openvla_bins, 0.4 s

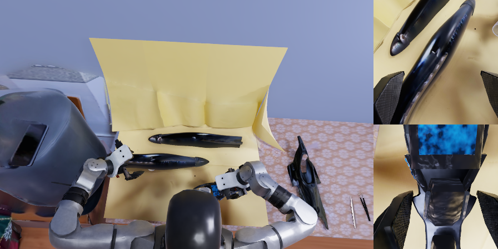R 146 229 973, -36 49 79, -23 -87 43, 64. L -170 129 929, 64 -3 77, 51 77 -39, 79. Camera 1053, 1 -44 -90

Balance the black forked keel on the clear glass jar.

98 128 130 127 130 131 71 128 128 128 128 128 128 248
